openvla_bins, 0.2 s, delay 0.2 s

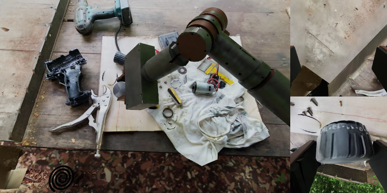R -65 -21 544, -51 23 83, 5 97 -24, 50. L -479 -25 478, -2 13 99, 75 -66 11, 72. Camera 599, 2 -40 -91

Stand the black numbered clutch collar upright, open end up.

135 135 117 143 138 106 137 128 128 128 128 128 128 255
